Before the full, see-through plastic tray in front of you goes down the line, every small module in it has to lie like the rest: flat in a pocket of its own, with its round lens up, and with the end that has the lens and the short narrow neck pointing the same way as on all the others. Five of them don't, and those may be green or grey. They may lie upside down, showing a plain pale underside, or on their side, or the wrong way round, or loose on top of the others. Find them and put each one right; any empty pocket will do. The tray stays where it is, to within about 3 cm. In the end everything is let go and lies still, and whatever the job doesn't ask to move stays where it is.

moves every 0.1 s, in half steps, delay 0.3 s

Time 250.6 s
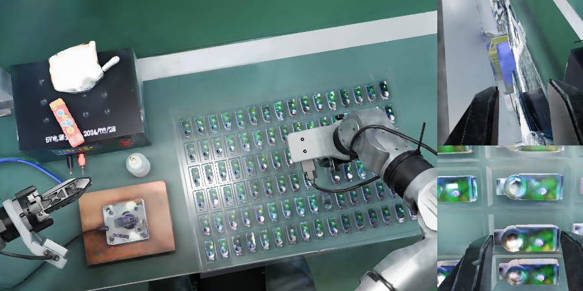C581 R547775291473596493482502598033e577704260 L458728274586518548477597505021e429698217

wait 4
R499494502
R499490502
R508468507502506499500
R522448511506512495500
R563438520509522490500
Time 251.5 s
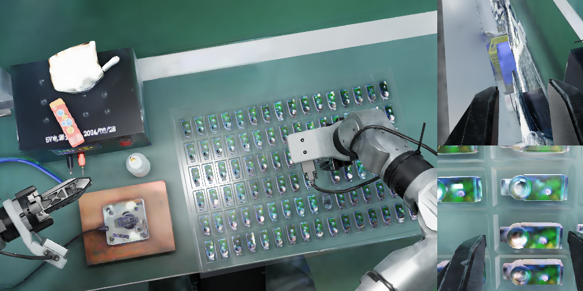C581 R547775290473596492482503598040e577702259 L458728274586518548477597505021e429698217

R593440525512528487500
R616446532517534484500
R625450534518536482500
R611460528517532486500
R595466524514530489500
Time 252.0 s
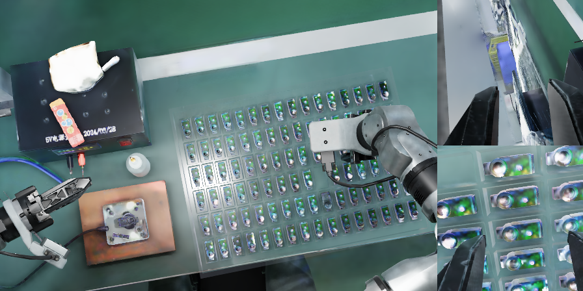C581 R560763295480598505498495600040e581697254 L458728274586518548477597505021e429698217

R564476515510522493500
R544486507506516493500
R525492501504510495500
R516494501501506496500
R511496499
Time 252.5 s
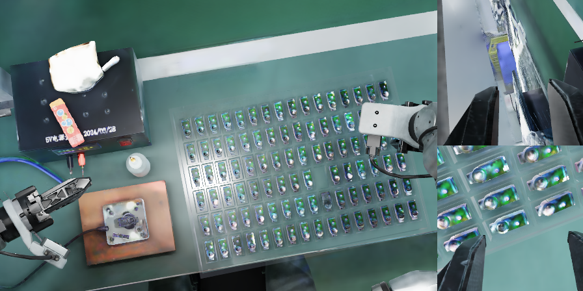C581 R576758300488598516515486598040e583695249 L458728274586518548477597505021e429698217

R509496498
R509496498
R508496500
R506496500
R504498501
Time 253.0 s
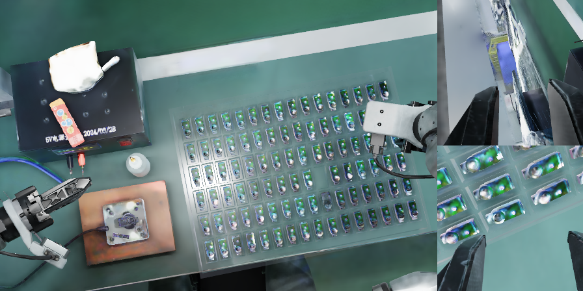C581 R578757300490598517518485597040e583694248 L458728274586518548477597505021e429698217

hold
hold
hold
hold
hold
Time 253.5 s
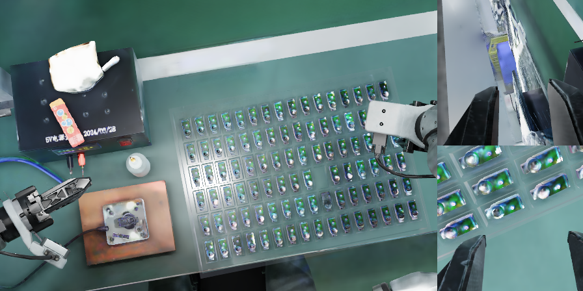C581 R579757300490598517518485597040e584694248 L458728274586518548477597505021e429698217

hold
hold
hold
hold
hold
